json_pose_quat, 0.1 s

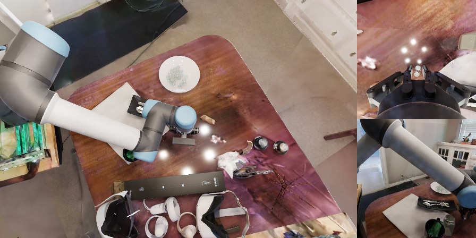R 717 -320 28, 0 0 -100, -93 36 0, 30. Camera 637 -489 948, 8 26 -96, 96 -29 0
{"arm": {"position": [0.717, -0.320, 0.028], "rotation": [0.000, -0.566, 0.824, -0.001], "gripper": 0.030}}

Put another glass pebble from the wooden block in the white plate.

{"arm": {"position": [0.714, -0.320, 0.020], "rotation": [-0.001, -0.565, 0.825, 0.004]}}
